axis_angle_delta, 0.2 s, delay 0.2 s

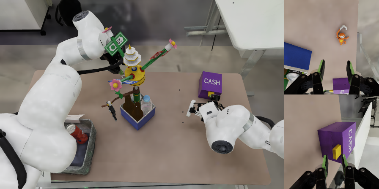R 510 -356 86, 84 -20 -51, 50 -11 86, 33. L 669 74 144, 2 -37 -93, 96 -25 12, 51. Camera 28 -5 952, 51 -2 -86, -2 -100 0

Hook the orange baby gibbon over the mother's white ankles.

right position: 0.0 0.0 0.0; gripper: 3.3
left position: 1.8 -1.6 -3.3; rotation: 0.09 0.53 0.84 7.6; gripper: 5.1
